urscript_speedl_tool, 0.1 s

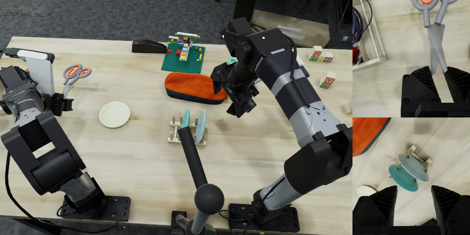R 138 654 468, -13 97 20, 51 23 -83, 57. L -381 763 538, 5 80 60, 98 6 -16, 24. Camera 872, 0 85 53, 100 0 0

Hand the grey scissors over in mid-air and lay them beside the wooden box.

speedl(in_tool([0.000, 0.000, 0.000, 0.00, 0.00, 0.00]), a=5) # right
rq_move(97) # right
speedl(in_tool([-0.018, -0.026, 0.032, 0.02, 0.01, -0.02]), a=5) # left
rq_move(255) # left
